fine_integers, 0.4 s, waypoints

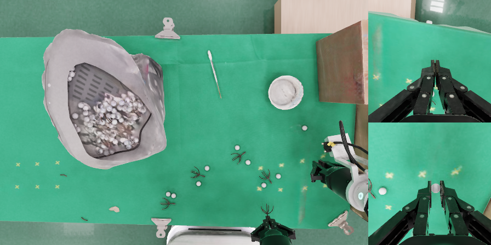R 431 -210 62, 1 0 -100, 20 -98 0, 13. L 259 -78 59, -1 -10 -99, -16 98 -10, 2. Camera 625 126 889, -10 6 -99, 2 -100 -6
43111,-21032,6205,31242,3190,93,1263,25864,-7830,5874,2520,-31135,1588,175

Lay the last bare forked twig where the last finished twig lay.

43103,-21019,6190,31245,3185,93,0,25603,-16651,3738,2120,-31573,2607,0
